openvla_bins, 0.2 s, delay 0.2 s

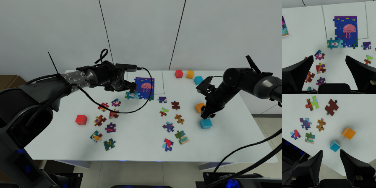R 300 83 545, 1 61 79, 74 -54 40, 52. L -97 -21 635, 6 29 95, 99 10 -9, 98. Camera 617, -1 -60 -80

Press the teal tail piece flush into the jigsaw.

done
